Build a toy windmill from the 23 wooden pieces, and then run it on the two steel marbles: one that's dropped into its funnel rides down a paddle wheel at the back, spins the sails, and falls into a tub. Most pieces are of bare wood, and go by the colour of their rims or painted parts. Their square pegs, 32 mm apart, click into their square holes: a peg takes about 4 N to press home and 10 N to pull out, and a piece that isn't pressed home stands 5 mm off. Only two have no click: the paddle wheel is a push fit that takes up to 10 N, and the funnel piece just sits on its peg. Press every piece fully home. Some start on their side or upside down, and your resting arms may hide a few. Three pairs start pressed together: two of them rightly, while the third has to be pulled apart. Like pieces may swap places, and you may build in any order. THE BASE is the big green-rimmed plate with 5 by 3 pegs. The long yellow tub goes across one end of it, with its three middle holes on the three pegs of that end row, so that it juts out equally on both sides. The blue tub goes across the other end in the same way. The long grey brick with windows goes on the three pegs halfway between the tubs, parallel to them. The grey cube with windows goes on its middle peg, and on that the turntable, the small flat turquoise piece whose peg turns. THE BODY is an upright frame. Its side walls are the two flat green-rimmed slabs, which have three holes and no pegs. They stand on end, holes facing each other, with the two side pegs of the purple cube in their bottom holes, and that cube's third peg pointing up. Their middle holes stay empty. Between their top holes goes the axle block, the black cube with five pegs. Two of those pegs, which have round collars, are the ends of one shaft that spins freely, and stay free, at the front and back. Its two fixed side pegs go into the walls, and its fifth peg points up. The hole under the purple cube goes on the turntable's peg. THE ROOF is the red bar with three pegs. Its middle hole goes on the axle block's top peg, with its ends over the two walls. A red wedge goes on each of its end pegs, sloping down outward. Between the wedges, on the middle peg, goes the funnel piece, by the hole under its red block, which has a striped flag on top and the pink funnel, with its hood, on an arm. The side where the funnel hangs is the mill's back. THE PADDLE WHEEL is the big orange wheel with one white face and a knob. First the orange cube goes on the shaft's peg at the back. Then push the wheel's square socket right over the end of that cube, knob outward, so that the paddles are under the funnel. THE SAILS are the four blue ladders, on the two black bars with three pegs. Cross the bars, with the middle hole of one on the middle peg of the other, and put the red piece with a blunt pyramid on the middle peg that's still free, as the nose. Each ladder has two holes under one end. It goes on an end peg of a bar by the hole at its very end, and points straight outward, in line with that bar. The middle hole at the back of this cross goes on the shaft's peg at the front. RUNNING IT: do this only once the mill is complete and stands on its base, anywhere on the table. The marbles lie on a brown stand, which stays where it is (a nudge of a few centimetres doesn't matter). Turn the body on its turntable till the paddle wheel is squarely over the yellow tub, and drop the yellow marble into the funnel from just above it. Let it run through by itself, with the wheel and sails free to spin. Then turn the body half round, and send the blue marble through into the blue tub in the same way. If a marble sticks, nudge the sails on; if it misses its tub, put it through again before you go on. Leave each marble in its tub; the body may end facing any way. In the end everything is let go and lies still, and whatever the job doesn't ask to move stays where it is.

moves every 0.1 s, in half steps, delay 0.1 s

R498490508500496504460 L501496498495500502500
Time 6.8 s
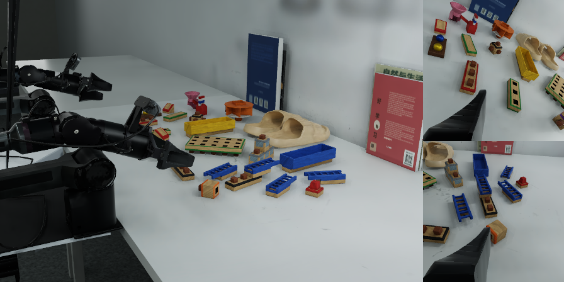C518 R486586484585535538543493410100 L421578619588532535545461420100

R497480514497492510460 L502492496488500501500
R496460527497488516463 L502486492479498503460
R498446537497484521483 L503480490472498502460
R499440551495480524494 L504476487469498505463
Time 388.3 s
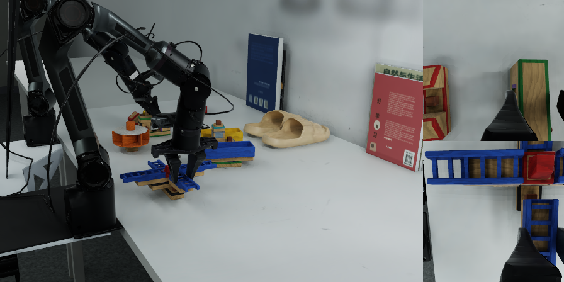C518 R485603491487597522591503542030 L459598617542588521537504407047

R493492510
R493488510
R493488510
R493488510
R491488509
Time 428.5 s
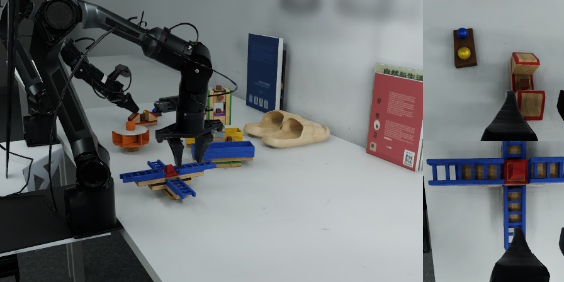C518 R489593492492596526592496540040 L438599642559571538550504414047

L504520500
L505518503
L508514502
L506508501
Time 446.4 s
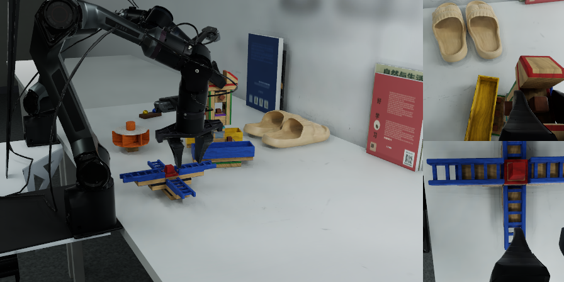C518 R489593492492596526592496540040 L509562566565572525531504405031

L499500502501494503490
hold
hold
hold
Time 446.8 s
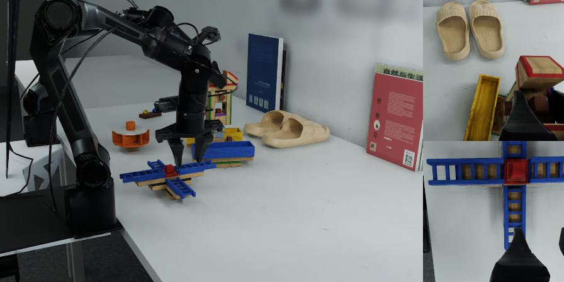C518 R489593492492596526592496540040 L509562566565572526533505406031

hold
hold
hold
hold
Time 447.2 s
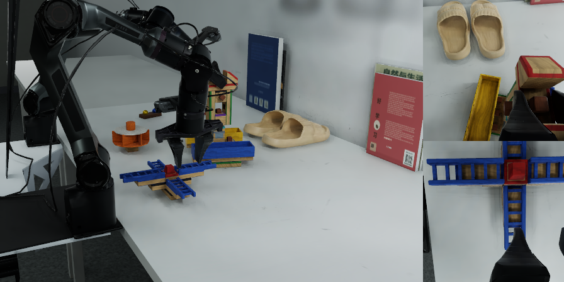C518 R489593492492596526592496540040 L509562566564572527533505406031

R498502499496496500500 L497500501500500500514
R496506496490494502500 L497500501500500500509
R495512491481488502508 L499500502500500500507
R495516488477484502508
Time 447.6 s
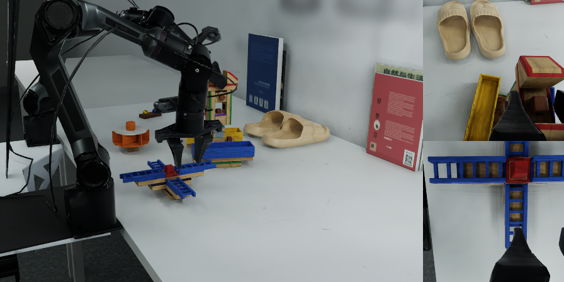C518 R488593491492597523591498542041 L509562566564572527533505406040

R497520483469478500505 L488510496
R500520482464476500500 L478518491
R507518481462474497500 L459536484
R512516484461472494500 L445546475
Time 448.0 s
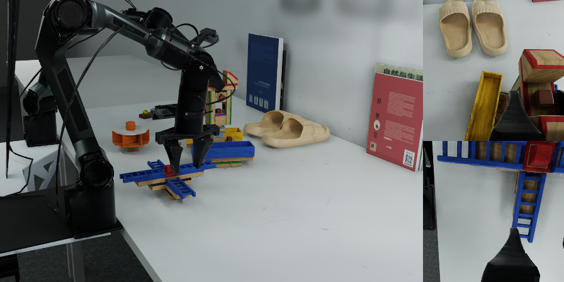C518 R488596489491599506585505553047 L506564566563572527534506406040

R515512487466474492500 L436552471
R516508490470478489500 L434552472496500498500
R517506493474480489500 L434550476494498499500
R523502498471478486500 L432534493484486501500
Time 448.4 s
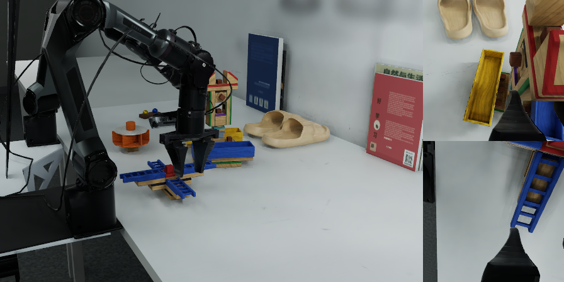C518 R490597487497599484576512563047 L494573562563572527534506406040

R530500503470474483500 L430520510475476506500
R535498511468470480500 L438502523470468507500
R536496513469470478500 L442496527467466513500
R539492521472470475500 L446494529467464517500
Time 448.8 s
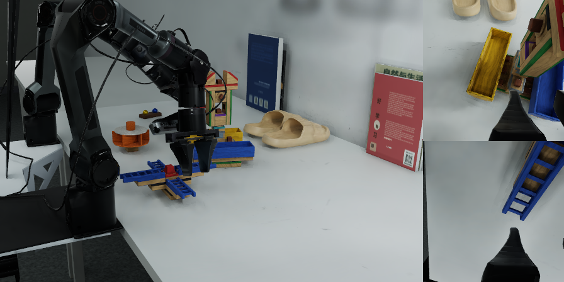C518 R494597488509595471568516572047 L486573563560576525544494410040

R539488526474468472500 L447494532466464519500
R539486535477468471500 L450494533466464519500
R539484544479466470500 L452492530464464518500
R536482553482466469500 L453494528464466518500
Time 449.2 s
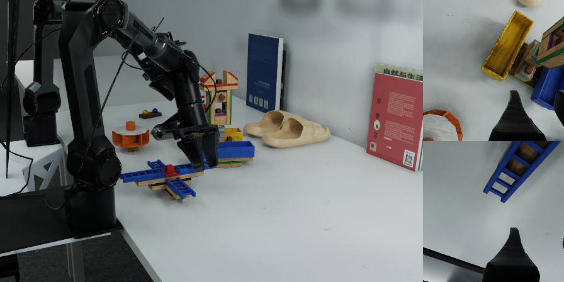C518 R501594494532587461555517582047 L478572569548586520562483424040

R533480559485466468500 L452498525464466518500
R530478566487466467500 L452500525464466518500
R527476571488466465500 L450504524464466518500
R521474579493464465500 L450508524464466518500
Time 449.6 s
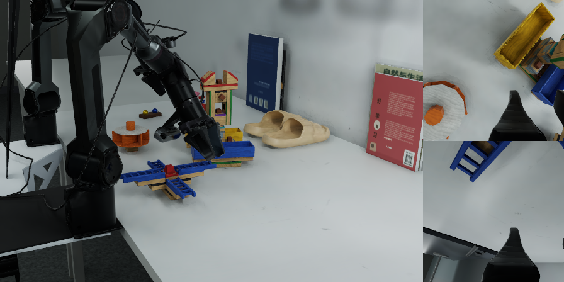C518 R506591504554576464541514590047 L471570573539591510576474441040

R517472584494464466500 L448512524463466520500
R508472589496464467500 L449514522465466521500
R502474590498464468500 L450514520466466519500
R499482564498474477500 L463512513475476514500
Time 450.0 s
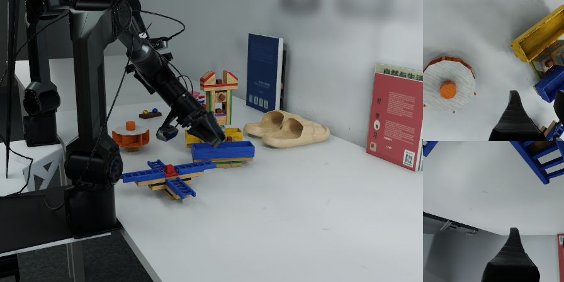C518 R507586519573564476523510597047 L464571577531595499587471461040

R495480564502476479500 L463514511475478514500
R489478573503472477500 L462514510474476516500
R489482564501476480500 L467514508478478514500
R484480568503474479500 L463516506477478515500
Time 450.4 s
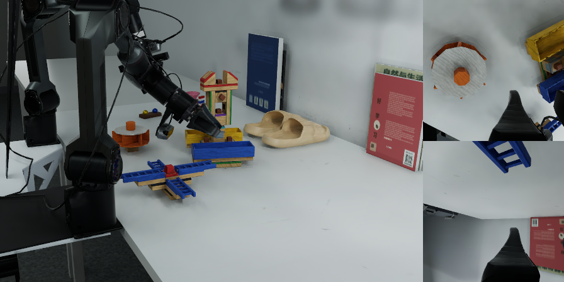C518 R505583530582556488510507599047 L460571580527596491593471476040

R479478574504472478500 L462518510474476516500
R479480565505476480500 L464518509477478515500
R473480569505474480500 L462520508474478516500
R468480574505472480500 L462522510474476516500
